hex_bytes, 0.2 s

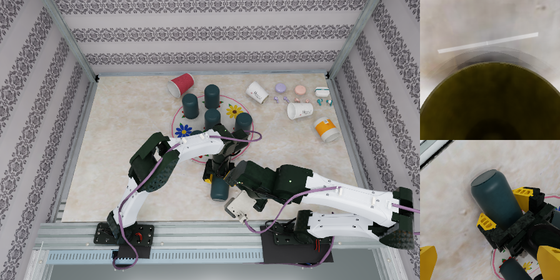R 85 793 270, -37 89 27, -72 -46 52, 84. L 29 924 345, 3 96 -28, 98 -8 -16, 68. Camera 955, -1 87 50, 100 1 0

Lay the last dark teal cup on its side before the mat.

8798078A08927DE6D118E81A8088217FA82080C549
